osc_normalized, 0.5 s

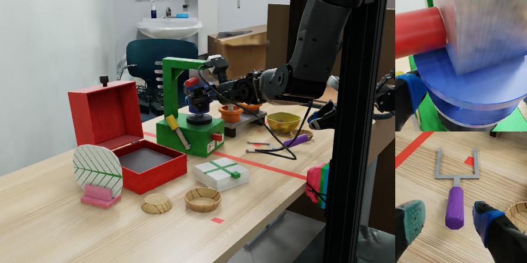R 164 -166 81, 81 43 -39, 46 -89 -1, 38. L 413 -11 142, 93 -19 -32, -20 -98 0, 74. Camera -266 912 470, 56 -75 -34, -80 -60 -1

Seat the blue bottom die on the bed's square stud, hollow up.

[0.000, 0.000, 0.000, 0.000, 0.000, 0.000, 0.19, 0.001, -0.022, -0.019, -0.006, 0.003, 0.003, 0.30]
